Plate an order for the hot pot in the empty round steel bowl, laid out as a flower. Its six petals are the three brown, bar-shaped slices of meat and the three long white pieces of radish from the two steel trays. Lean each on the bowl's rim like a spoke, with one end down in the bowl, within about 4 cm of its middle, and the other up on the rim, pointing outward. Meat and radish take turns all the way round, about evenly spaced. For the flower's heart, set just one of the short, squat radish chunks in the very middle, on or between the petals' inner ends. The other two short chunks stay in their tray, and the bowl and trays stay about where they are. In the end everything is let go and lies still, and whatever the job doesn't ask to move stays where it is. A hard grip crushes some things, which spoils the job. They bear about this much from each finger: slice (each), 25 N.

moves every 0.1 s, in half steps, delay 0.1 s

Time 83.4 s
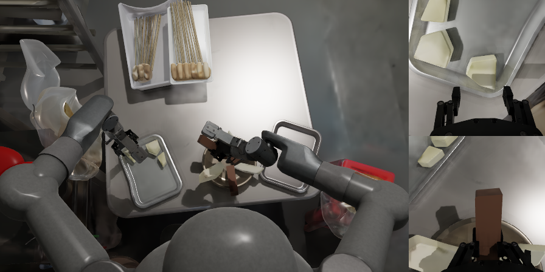C573 R504819337446579529546499589020e604740280 L431825338511599491431501428055e406714284

R496496502
R496494504
R498496502
R498496502
hold
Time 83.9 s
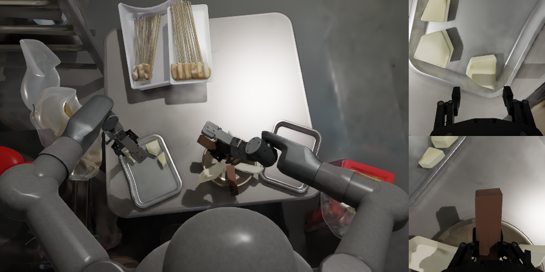C573 R504818337446579529546500589020e604741280 L431825338511599491431501428055e406714284

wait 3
R498520500 L504522494
R496538502498498500500 L509542488
R500556496 L511544487
R502556498 L509534490
R502548494 L506524496
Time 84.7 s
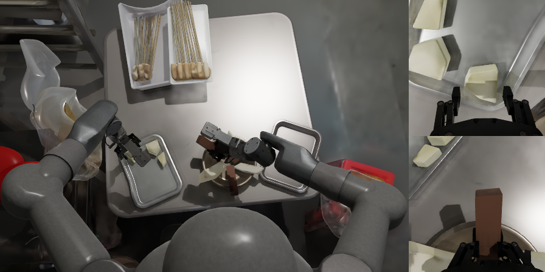C573 R503825338445578528546500589020e601742280 L432832337511599490431500427055e407717284

R500536494 L504518496
R500526494 L502512498502500500494
R502518496 L500508500502500500494
R502512496498500500522 L500504500500500500488
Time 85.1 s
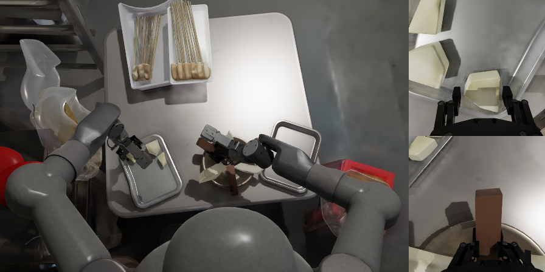C573 R503830338445579528546500589020e599744280 L433835336510599491431501427054e409719285

R502508496500500500522e500510492 L500502500500500500488
R502508494500500500516 L502500500500500500488
R502506494 L502500500500500500488
R502494496 L502490500500500500494
